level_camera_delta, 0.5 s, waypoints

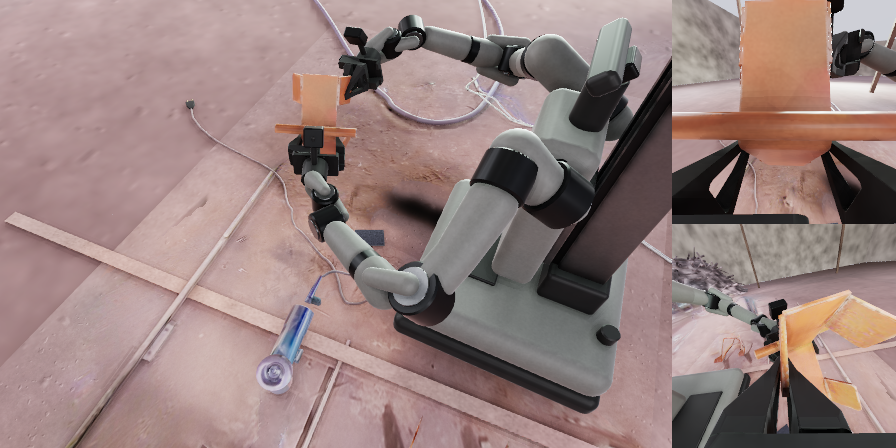R 20 642 879, -45 17 -88, -86 16 48, 6. L -42 721 821, 7 -4 100, 100 0 -7, 80. Camera 1145, 0 79 62, 100 0 0

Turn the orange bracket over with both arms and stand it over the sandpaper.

R496522525454502507494 L489487503457502508459
